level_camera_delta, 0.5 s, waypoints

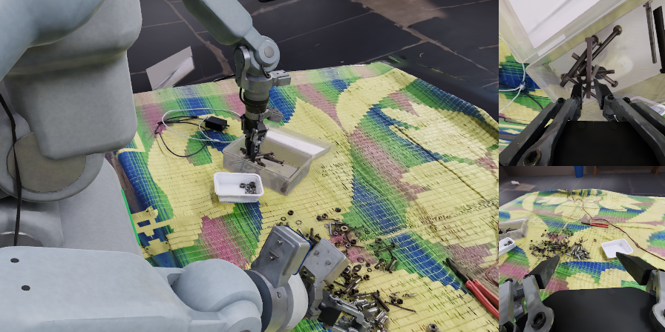R 142 575 470, 61 59 53, 65 2 -76, 101. L 2 762 1104, -8 100 0, 49 4 -87, 21. Camera 809, 0 59 81, 100 0 0

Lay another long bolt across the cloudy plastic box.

L501500500500501500479
